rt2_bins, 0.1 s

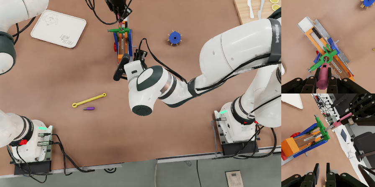R 279 -45 260, 90 -1 -44, 38 -48 79, 19. L 445 21 305, -1 3 -100, -67 -74 -1, 19. Camera -210 -24 1088, 33 -2 -94, -9 -100 -1

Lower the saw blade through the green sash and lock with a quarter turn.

0 128 128 128 128 128 128 204 128 128 127 128 128 128 254
